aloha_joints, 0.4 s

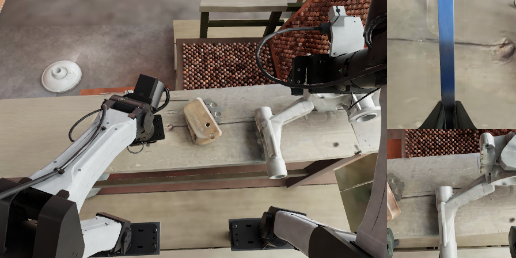R joints -13 77 99 -83 -6 -12, 279 -248 310, 50 -1 -87, 0 -100 1, 98. L joints -19 82 52 -48 -8 -28, 268 129 72, 24 6 -97, 16 -99 -2, 10. Camera -6 17 715, 41 -3 -91, -4 -100 2
[-0.337, 1.430, 0.914, -0.841, -0.133, -0.482, 0.10, -0.228, 1.340, 1.733, -1.448, -0.107, -0.203, 1.00]

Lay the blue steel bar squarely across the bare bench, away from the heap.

[-0.095, 1.374, 0.837, -0.792, -0.038, -0.182, 0.00, -0.228, 1.340, 1.733, -1.448, -0.107, -0.203, 1.00]
